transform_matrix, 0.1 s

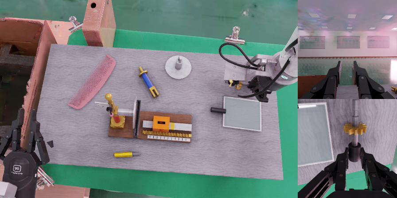R 582 -279 199, 24 -8 -97, 97 -6 25, 21. L 404 294 346, 94 -4 34, -4 -100 0, 24. Camera 232 3 990, 34 3 -94, 8 -100 0
right matrix: 0.075 0.968 0.241 0.582 0.995 -0.058 -0.076 -0.279 -0.059 0.245 -0.968 0.199; gripper: 0.021
left matrix: -0.345 -0.043 0.938 0.404 0.015 -0.999 -0.040 0.294 0.939 0.000 0.345 0.346; gripper: 0.024

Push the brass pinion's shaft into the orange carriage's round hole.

right matrix: 0.073 0.967 0.243 0.582 0.996 -0.057 -0.074 -0.278 -0.057 0.247 -0.967 0.221; gripper: 0.000
left matrix: -0.344 -0.043 0.938 0.405 0.015 -0.999 -0.040 0.294 0.939 0.001 0.344 0.347
